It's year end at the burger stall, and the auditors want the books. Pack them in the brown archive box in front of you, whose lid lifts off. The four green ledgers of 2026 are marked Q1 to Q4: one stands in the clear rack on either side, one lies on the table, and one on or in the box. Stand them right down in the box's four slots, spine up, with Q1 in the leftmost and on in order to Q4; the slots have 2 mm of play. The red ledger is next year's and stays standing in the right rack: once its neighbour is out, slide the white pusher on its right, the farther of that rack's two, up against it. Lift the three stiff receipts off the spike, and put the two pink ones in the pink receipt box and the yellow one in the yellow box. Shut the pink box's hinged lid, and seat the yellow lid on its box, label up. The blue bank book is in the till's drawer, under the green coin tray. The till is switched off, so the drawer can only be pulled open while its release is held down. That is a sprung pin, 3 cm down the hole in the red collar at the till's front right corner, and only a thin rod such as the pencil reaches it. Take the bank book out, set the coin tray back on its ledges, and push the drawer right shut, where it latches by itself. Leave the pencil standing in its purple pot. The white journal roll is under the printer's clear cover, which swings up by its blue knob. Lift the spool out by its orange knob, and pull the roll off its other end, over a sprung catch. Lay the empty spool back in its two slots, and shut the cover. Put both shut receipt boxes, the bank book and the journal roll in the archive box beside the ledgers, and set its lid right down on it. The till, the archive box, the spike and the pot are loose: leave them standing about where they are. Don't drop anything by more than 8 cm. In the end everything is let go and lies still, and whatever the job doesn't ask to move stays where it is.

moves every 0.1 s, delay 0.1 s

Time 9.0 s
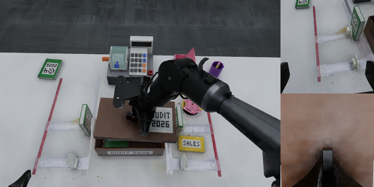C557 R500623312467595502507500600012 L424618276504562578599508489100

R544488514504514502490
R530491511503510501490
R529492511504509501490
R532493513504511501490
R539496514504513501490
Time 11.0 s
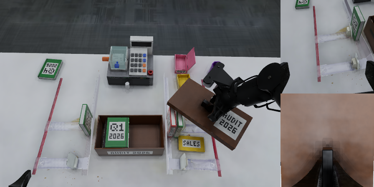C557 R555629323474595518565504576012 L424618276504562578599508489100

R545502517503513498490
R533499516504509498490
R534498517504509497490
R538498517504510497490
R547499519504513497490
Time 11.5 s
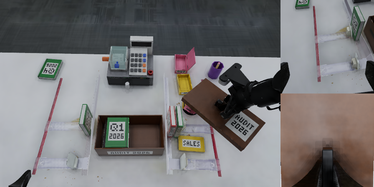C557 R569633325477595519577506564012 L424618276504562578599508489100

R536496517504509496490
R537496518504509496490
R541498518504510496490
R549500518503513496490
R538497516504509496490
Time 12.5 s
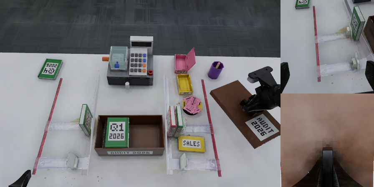C557 R593644331483596521591507541012 L424618276504562578599508489100

R523528512504504496490
R517519511504502496490
R514515510504502496490
R512512510504501496490
R512512509504501496490
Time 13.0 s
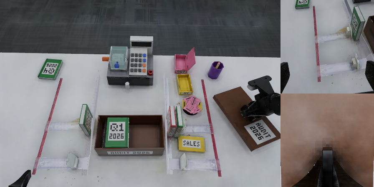C557 R598656332485596523593506536012 L424618276504562578599508489100

R511509508503500496490
R510506508503500497490
R510504508503500497490
R509504508503500497490
R509503508503500496490
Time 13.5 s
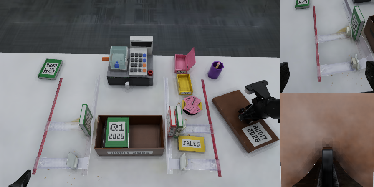C557 R598661333485596523594506535012 L424618276504562578599508489100

R508504507503500497490
R508505506502500497490
R507503505502500498490
R506502504
R506502503
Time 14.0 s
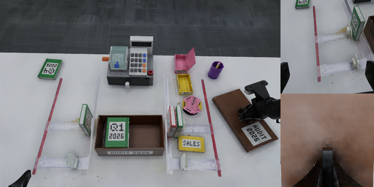C557 R599662334487596525594504535012 L424618276504562578599508489100

R506502503
R506502503
R506502503
R506502503
R505501503
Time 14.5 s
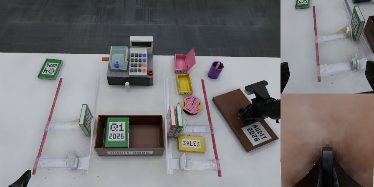C557 R599663334487596526594503535012 L424618276504562578599508489100

R504501502
R503501501
R503501501
hold
hold
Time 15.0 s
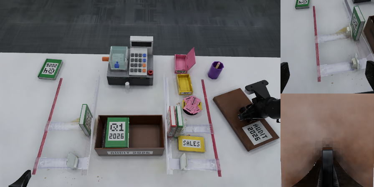C557 R600663335488596526594502535012 L424618276504562578599508489100

hold
hold
R500500499500500499524
R500500499500500499524
R500499499500500500518
R499495501
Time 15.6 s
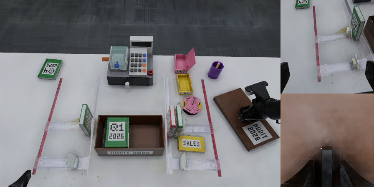C557 R601664334488596526594502534033 L424618276504562578599508489100

R498495501
R498495501
R499496501
R498482502
R498470502
R498460502
R498457502
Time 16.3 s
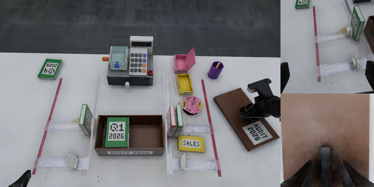C557 R601659335489596527594502534035 L424618276504562578599508489100

R484460498
R470463494500501502500
R459474491499502502540
R455485489498503502540
R454492487497503502536
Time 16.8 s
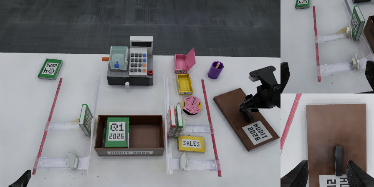C557 R593643334489595528595501533058 L424618276504562578599508489100

R468496491498503502518
R469496491498503501507
R465495491499503501500
R459493490499504500500
R470495494500503500500
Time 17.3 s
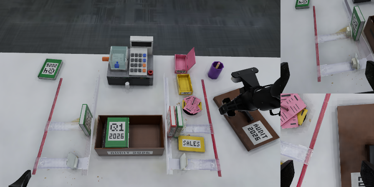C557 R577641329488596524596505529085 L424618276504562578599508489100

R471494494500503500500
R468494494500503500500
R461493492500504500500
R471495494500504500500
R471495494500504500500
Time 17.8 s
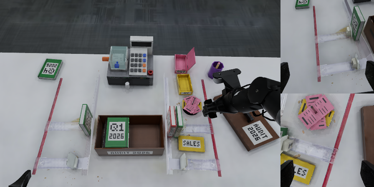C557 R563638326489597523597505525085 L424618276504562578599508489100

R467494493500503501500
R460494491499504501500
R471496493499503501500
R471496492499503500500
R467495492499503500500
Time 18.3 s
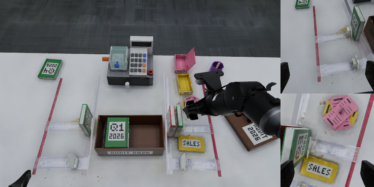C557 R550637323490597522598506521085 L424618276504562578599508489100

R459494490499504500500
R470494494500503501500
R470495494499503501500
R466496493499503500500
R459497491498504500500
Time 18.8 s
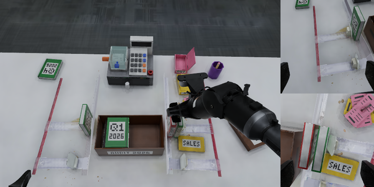C557 R536635319490597522598506517085 L424618276504562578599508489100

R470499493498503500500
R470500493498504500500
R466501492498503500500
R459501491498504500500
R470501494499503499500
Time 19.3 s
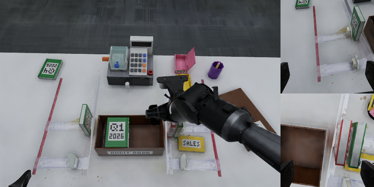C557 R522634316490597521599507512085 L424618276504562578599508489100

R470501493498503499500
R466501492498503499500
R459501491498504499500
R469502493499503499500
R470502493499503499500
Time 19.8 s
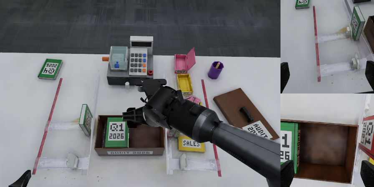C557 R505633312491598520599508507085 L424618276504562578599508489100

R467502492498503499500
R464501492498503499500
R470501492498503499500
R475502493
R479502494
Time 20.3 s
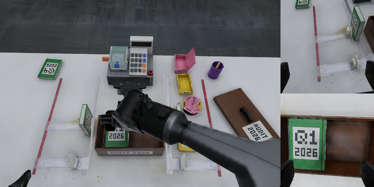C557 R494633310491598519600509504085 L424618276504562578599508489100

R482502496499502499500
R485502496
R487502497
R489502497
R490502498
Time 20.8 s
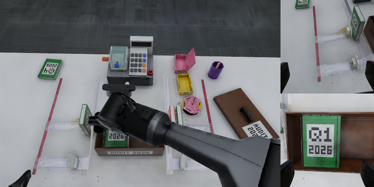C557 R487633308491598518600509501085 L424618276504562578599508489100

R491502498499501499500
R491502498
R493502498
R495503498
R497503499
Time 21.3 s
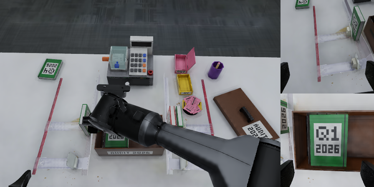C557 R484633308491598518600509500085 L424618276504562578599508489100

R499503499
R499502499
R499502499
R499502499
R499502499
hold
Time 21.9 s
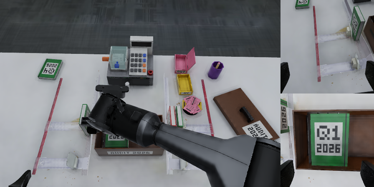C557 R483634307492598517600509500085 L424618276504562578599508489100

hold
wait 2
R500510500501500496500
R499519499501501492500
R500529499500501493500
R500531500500501496500
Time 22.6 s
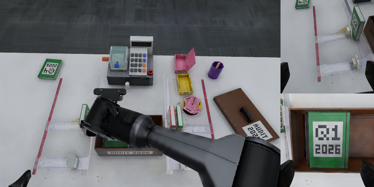C557 R483638307497598518600503500085 L424618276504562578599508489100

R500528500
R499525501
R499521501
R499517501
R499514501
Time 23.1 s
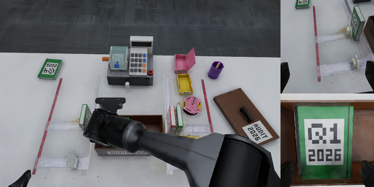C557 R483648307500598517600500499085 L424618276504562578599508489100

R499510501
R499509501
R500510500
R500510500
R500510500
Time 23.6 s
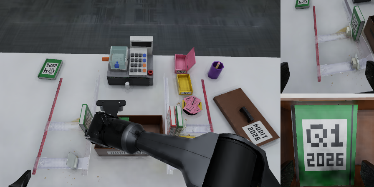C557 R483651307500598518600500499085 L424618276504562578599508489100

R500509500
R500507500
R500505500
R500503500
R500502500
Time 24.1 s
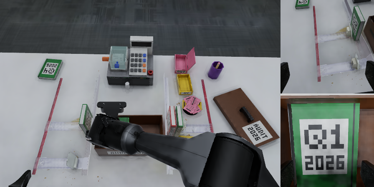C557 R483653307500598518600500499085 L424618276504562578599508489100

R500502500500499500478
R500501500500500500478
R500500500500500500488
R500500500500500500491
R500500500500500500491
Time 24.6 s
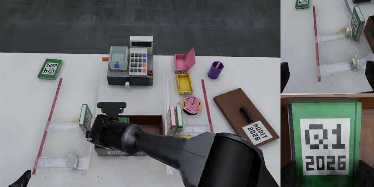C557 R483653307500598518600501499074 L424618276504562578599508489100

R500500500500500500491
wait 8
R500491500
R500481500
R500471500
R499463500
R499458500
R499457500
R498463506504492502490
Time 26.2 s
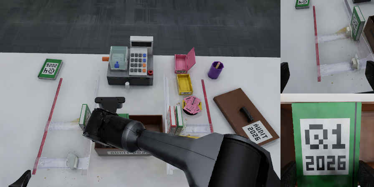C557 R483645307501598518600499499074 L424618276504562578599508489100

R497468513507486503490
R496477519510481503490
R495482524512479503490
R495487525513477503490
R494488524514477503490
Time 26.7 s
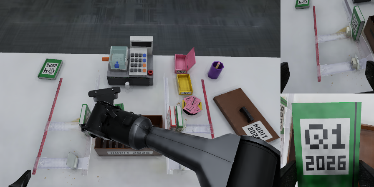C557 R482639311495597525598499520074 L424618276504562578599508489100

R494486523514477503490
R493485521515477503490
R493484520515477502490
R492483518515477502490
R492482517515477501490
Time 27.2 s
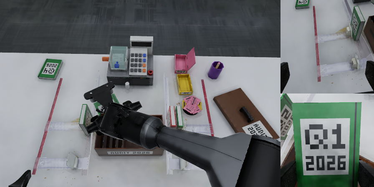C557 R481639318484591537585493552074 L424618276504562578599508489100

R492481515516477502490
R492481514516477501490
R492481512516477501490
R491480510516478501490
R491479509517478501490
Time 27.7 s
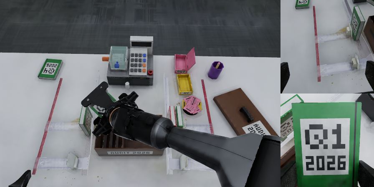C557 R479637322475586545567482572074 L424618276504562578599508489100

R491479507517478501490
R491478506517478501490
R491478504517478501490
R491478503517478502490
R492478501518478502490
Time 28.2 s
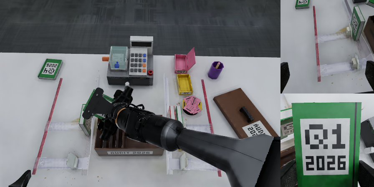C557 R477636322463578550541466584074 L424618276504562578599508489100

R492477499518479502490
R492477497518479502490
R492477496518479501490
R493478496518479502490
R494479495518479502490
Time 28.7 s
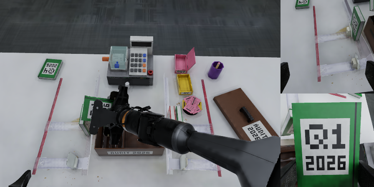C557 R476634320449569551514448584074 L424618276504562578599508489100

R496480495519480502490
R497481494519480502490
R498482494519480503490 L512492506495505496460
R499483495518481504490 L523485512491510493460
R501484493518481504490 L533480518488514490460
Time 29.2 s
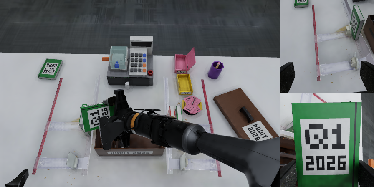C557 R477634316435559548486429569074 L426617277507567574599506485066

R502485492518481504490 L538478521487514489470
R501484494513486505490 L530484516491510491483
R502484493513487505490 L531487517491509491495
R503486492513486506490 L535489518489510492500
R504486493512487506490 L532490517490509493500
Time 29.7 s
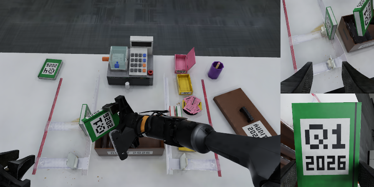C557 R479634313425552541474420554074 L438612283525576561595492471037

R505487492512487506490 L535491517490508493500
R506489490512487506490 L538494518489507493500
R507490489511487506490 L539495518489507493500
R507490487510487507490 L541498517488507493500
R508490487510487508490 L542501515488507494500
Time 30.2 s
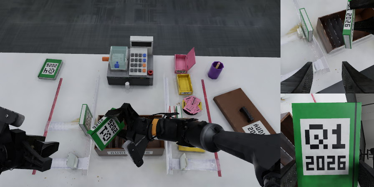C557 R483634308415543532468412534074 L453611291537583542590479462037

R508491487509488508490 L541502513489506494500
R506491490507491507490 L532501510492504495500
R503491495504495505490 L527501507493503496500
R500491500502498504490 L524502506494503497500
R499492503501500504490 L523503505495503498500
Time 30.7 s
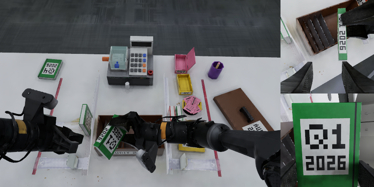C557 R486633303410537524468408524074 L465613295543586528586470459037

R499491503501501504490 L520502504496502498500
R499491503501501504490 L517501503496501498500
R499491504500501504490 L515501503497501497500
R499492504500501503490 L514500502497501497500
R499494503 L514500502497501498500
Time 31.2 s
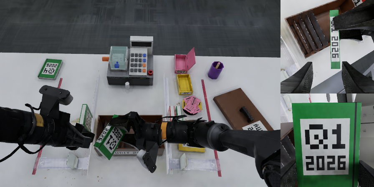C557 R486633303410535524470407523074 L470615296544587523585468459037

R499495503 L514500502498501498500
R499496503 L512500502
R499496502 L509499501
R499497501 L507498501
L505498501
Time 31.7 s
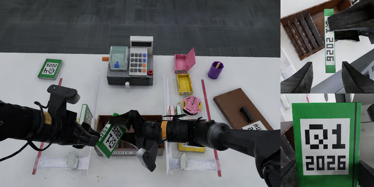C557 R486632304409534524471407524074 L472616297544587520585467459037

L505498501
L505498501
L505498500
L504498500
L502499500
hold
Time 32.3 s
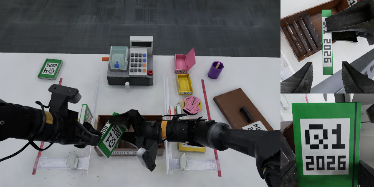C557 R486631304409534524471407523074 L474616297545587520584465459037

hold
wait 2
L504506502
L507512504499500500500
L508515505
L505514502
